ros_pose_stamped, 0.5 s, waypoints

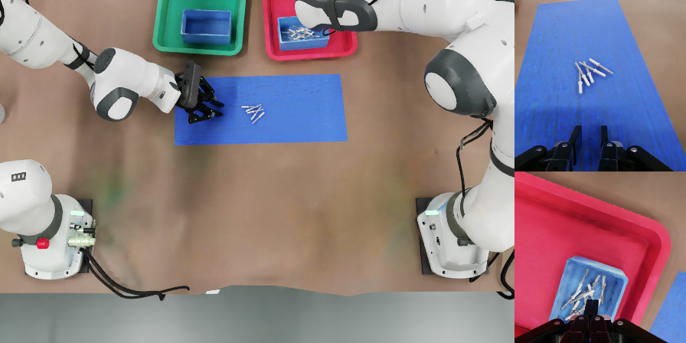R 540 -169 87, 1 0 -100, -91 -42 -1, 2. L 314 104 17, -7 -69 -72, -99 11 0, 24. Camera -158 -23 1257, 23 1 -97, 0 -100 -1
right_pose: {position: {x: 0.5395, y: -0.1691, z: 0.0870}, orientation: {x: -0.843, y: 0.538, z: -0.004, w: 0.003}}
right_gripper: {position: 0.0021}
left_pose: {position: {x: 0.3135, y: 0.1037, z: 0.0172}, orientation: {x: 0.619, y: -0.689, z: 0.252, w: 0.279}}
left_gripper: {position: 0.0240}

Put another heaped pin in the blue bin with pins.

right_pose: {position: {x: 0.5495, y: -0.1691, z: 0.0550}, orientation: {x: -0.819, y: 0.574, z: -0.001, w: 0.000}}
right_gripper: {position: 0.0000}
left_pose: {position: {x: 0.3135, y: 0.1038, z: 0.0152}, orientation: {x: 0.621, y: -0.688, z: 0.251, w: 0.279}}
left_gripper: {position: 0.0243}
